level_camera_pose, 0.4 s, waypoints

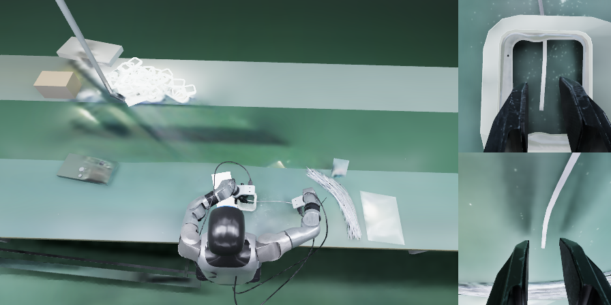R 438 1173 402, 39 92 5, -12 0 99, 21. L 104 1175 430, 56 83 -7, -10 -2 -99, 21. Camera 1191, 1 86 51, 100 -1 0
R610793351539592505488500599021 L526794358556583493490498401021

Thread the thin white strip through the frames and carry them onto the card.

R610796351540592505488500599020 L526796358555583493490498401020
